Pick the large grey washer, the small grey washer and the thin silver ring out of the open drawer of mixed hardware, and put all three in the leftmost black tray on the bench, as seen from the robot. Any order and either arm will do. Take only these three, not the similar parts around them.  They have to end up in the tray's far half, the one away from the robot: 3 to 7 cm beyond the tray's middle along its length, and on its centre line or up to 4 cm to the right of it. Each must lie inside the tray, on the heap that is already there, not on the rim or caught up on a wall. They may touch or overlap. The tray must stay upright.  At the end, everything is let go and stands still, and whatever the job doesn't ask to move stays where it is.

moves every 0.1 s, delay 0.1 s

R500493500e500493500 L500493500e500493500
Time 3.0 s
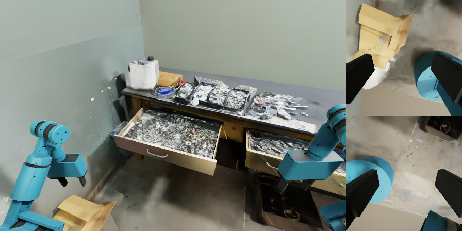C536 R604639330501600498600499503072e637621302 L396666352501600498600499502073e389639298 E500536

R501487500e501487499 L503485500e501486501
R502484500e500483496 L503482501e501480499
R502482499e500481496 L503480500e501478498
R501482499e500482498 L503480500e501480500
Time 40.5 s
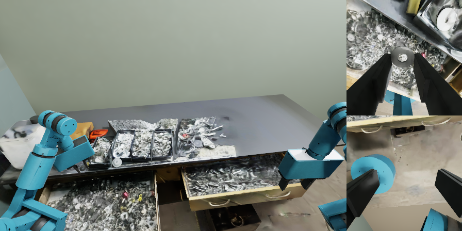C535 R603634332501600498600499504072e637617306 L400654369500599511581494558027e389629306 E500536

L513491556502519503500
L512498558502518503500
L512497559502518504500
L512498558502518504500
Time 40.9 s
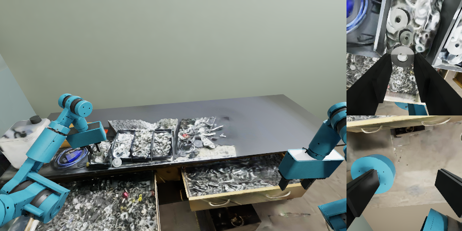C535 R603634332501600498600499504072e637617306 L406651392499599514595496531027e389613318 E500536

L512498557502518503500
L509506543501513502500
L506513529501508502500
L502516515500504501500
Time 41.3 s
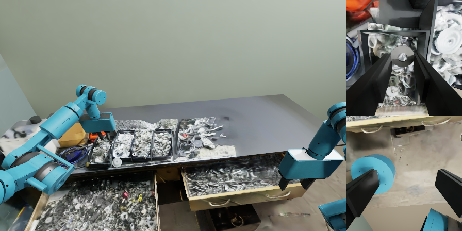C535 R603634332501600498600499504072e637617306 L410653413499598517600500508027e394596328 E500536

L500516506
L500511503
L500506501
L500502500500500500514
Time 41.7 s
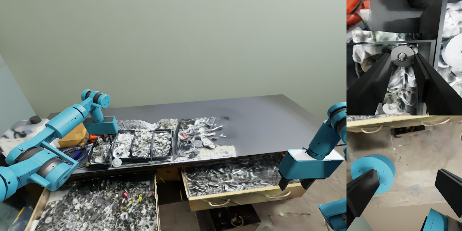C535 R603634332501600498600499504072e637617306 L411659416499599517600500506027e396593330 E500535

L500500500500500500507
hold
hold
hold
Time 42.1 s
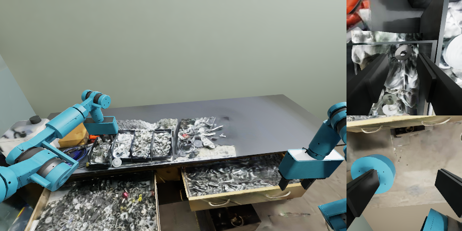C535 R603634332501600498600499504072e637617306 L411659416499599517600500506035e397593330 E500535

hold
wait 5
L500492498
L500483497
L500477493501500500504
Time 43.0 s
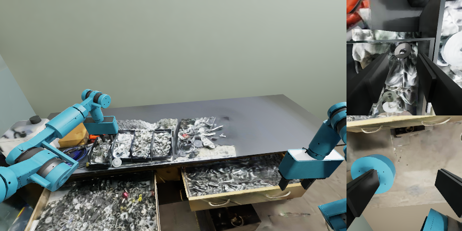C535 R603634332501600498600499504072e637617306 L411658415499599516600500506035e396593329 E500536

L500473489
L499481489500500500509
L500489490500500500507
L500495494
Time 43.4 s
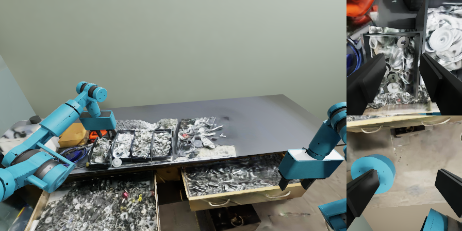C535 R603634332501600498600499504072e637617306 L411648411498598517600501506043e394595329 E500536

hold
hold
hold
hold
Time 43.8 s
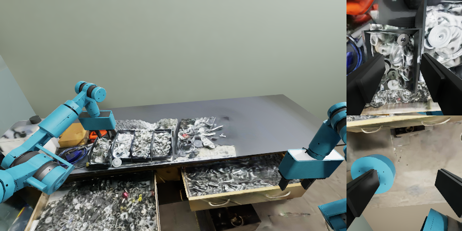C535 R603634332501600498600499504072e637617306 L411647410499598518600500506045e393596328 E500536

hold
hold
hold
hold
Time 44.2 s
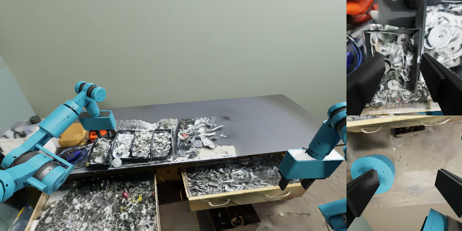C535 R603634332501600498600499504072e637617306 L411647410499598518600500506045e393596328 E500536

hold
hold
hold
hold
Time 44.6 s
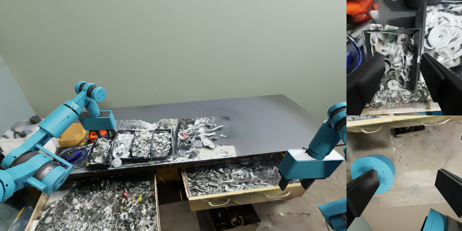C535 R603634332501600498600499504072e637617306 L411647410499598518600500506045e393596328 E500536

hold
hold
hold
hold
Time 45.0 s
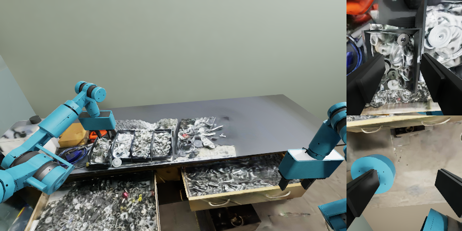C535 R603634332501600498600499504072e637617306 L411647410499598518600500506045e393596328 E500536

done
